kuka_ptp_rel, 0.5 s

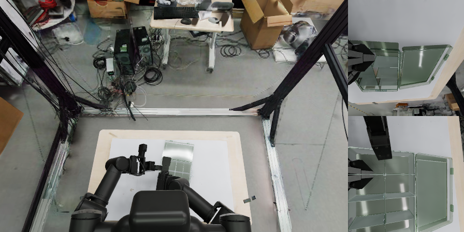R joints -10 -9 52 -86 -73 26 -70, 312 10 36, 34 -5 -94, -14 -99 0, 1. L joints -14 20 -23 -76 68 65 1, 355 47 53, 10 -70 -71, -6 -72 70, 0. Camera 45 -39 1329, 47 1 -88, 2 -100 0

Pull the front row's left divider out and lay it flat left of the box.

R: PTP_REL {A1 -0.11, A2 -2.18, A3 -0.10, A4 -7.91, A5 -4.56, A6 1.52, A7 -6.52}
R: GRIP(0.0)
L: PTP_REL {A1 -0.17, A2 -0.08, A3 0.07, A4 0.27, A5 0.10, A6 0.20, A7 0.08}
